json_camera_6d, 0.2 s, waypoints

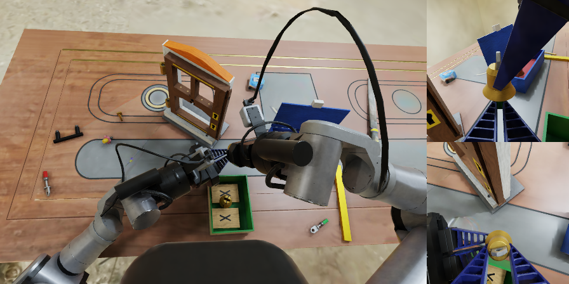R 64 17 625, -35 -11 93, 92 -23 32, 27. L 51 30 662, 84 -39 37, 48 85 -19, 9. Camera 723, 9 -43 -90
{"right": {"position": [0.064, 0.017, 0.625], "rotation": [-0.181, -0.967, -0.179, 0.918, -0.232, 0.321], "gripper": 0.027}, "left": {"position": [0.051, 0.030, 0.662], "rotation": [0.242, -0.344, -0.907, 0.484, 0.853, -0.195], "gripper": 0.009}}

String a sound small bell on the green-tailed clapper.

{"right": {"position": [0.064, 0.018, 0.628], "rotation": [-0.186, -0.965, -0.185, 0.917, -0.238, 0.319], "gripper": 0.042}, "left": {"position": [0.051, 0.030, 0.662], "rotation": [0.241, -0.346, -0.907, 0.484, 0.853, -0.197], "gripper": 0.000}}
